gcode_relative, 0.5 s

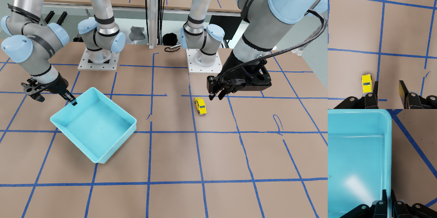R 437 -385 100, 4 5 -100, -61 -79 -6, 8. L 525 239 301, 6 -9 -99, 10 -99 9, 35. Camera 814 19 706, -50 6 -87, 2 100 6

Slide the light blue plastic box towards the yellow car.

T1 G91 G1 X22.2 Y16.1 Z-0.1 A0.0 B0.0 C5.0 S0.3
T2 G91 G1 X11.6 Y-19.6 Z-18.7 A-2.3 B-3.0 C-6.4 S0.0
